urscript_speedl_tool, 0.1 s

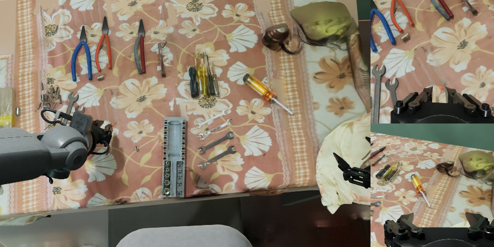R 394 984 200, -35 61 71, 90 1 43, 89. L -216 1119 290, 13 88 45, 93 5 -35, 23. Camera 1167, 0 97 25, 100 0 0

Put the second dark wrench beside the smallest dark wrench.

speedl(in_tool([0.000, 0.000, 0.000, 0.00, 0.00, 0.00]), a=5) # right
rq_move(0) # right
speedl(in_tool([-0.107, -0.189, -0.045, 0.30, 0.02, -0.77]), a=5) # left
rq_move(186) # left
